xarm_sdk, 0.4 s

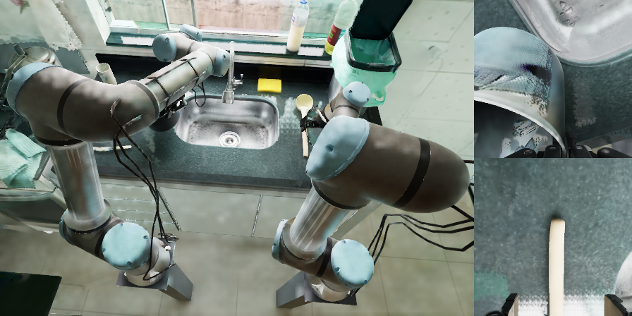R 519 -263 89, 26 17 -95, 0 98 18, 85. L 506 303 152, -41 33 -85, -52 -85 -8, 8. Camera -167 6 968, 52 2 -85, 7 -100 2
right.set_servo_cartesian([519.2, -262.6, 89.1, 169.3, 14.6, 177.2])
right.set_gripper_position(825)
left.set_servo_cartesian([506.4, 302.7, 151.7, -174.9, 31.5, -28.8])
left.set_gripper_position(73)

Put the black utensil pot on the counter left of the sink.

right.set_gripper_position(828)
left.set_servo_cartesian([533.7, 376.2, 112.3, -176.9, 39.4, -36.1])
left.set_gripper_position(1)
